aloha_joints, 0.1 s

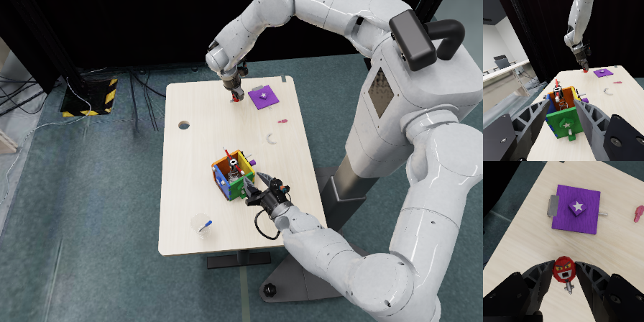R joints 5 -60 -87 -61 -72 -34 -33, 375 -445 57, -22 -10 -97, -45 89 1, 37. L joints 1 -36 55 -110 -44 -31 15, 358 27 202, 41 -87 -28, -90 -34 -26, 41. Camera 428 470 1071, -4 -50 -86, -100 9 0
[0.013, -0.629, 0.963, -1.925, -0.775, -0.547, 0.258, 0.52, 0.089, -1.039, -1.512, -1.063, -1.256, -0.596, -0.578, 0.47]

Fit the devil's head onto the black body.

[-0.046, -0.600, 0.993, -1.985, -0.634, -0.447, 0.299, 0.53, 0.162, -1.011, -1.471, -1.166, -1.099, -0.690, -0.472, 0.00]
